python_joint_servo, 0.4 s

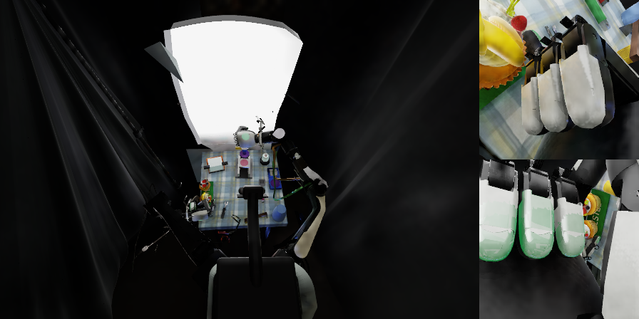R joints 12 -89 104 -124 65 -19, 605 5 318, 49 11 -86, 21 -98 0, 0, tips 50 89 64, 57 73 72, 27 85 -5, 45 78 -12, 57 80 -32. L joints 91 -63 72 -144 86 -36, 350 233 39, 74 -17 -66, -22 -97 0, 79, tips 32 -126 76, 38 -23 85, 18 -76 6, 34 -76 -8, 49 -75 -21. Camera -171 38 1256, 55 -1 -84, -1 -100 0
right.servo_j([0.218, -1.548, 1.807, -2.163, 1.126, -0.340])
right.gripper.move(0.000)
right.move_thumb(0.050, 0.089, 0.064)
right.move_index(0.057, 0.073, 0.072)
right.move_middle(0.027, 0.085, -0.005)
right.move_ring(0.045, 0.078, -0.012)
right.move_little(0.057, 0.080, -0.032)
left.servo_j([1.592, -1.092, 1.249, -2.521, 1.495, -0.634])
left.gripper.move(0.079)
left.move_thumb(0.032, -0.126, 0.076)
left.move_index(0.038, -0.023, 0.085)
left.move_middle(0.018, -0.076, 0.006)
left.move_ring(0.034, -0.076, -0.008)
left.move_little(0.049, -0.075, -0.021)

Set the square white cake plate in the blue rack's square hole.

right.servo_j([0.210, -1.525, 1.753, -2.141, 1.097, -0.370])
right.gripper.move(0.040)
right.move_thumb(0.050, 0.092, 0.065)
right.move_index(0.058, 0.071, 0.074)
left.servo_j([1.606, -1.064, 1.218, -2.525, 1.504, -0.623])
left.gripper.move(0.086)
left.move_thumb(0.032, -0.127, 0.075)
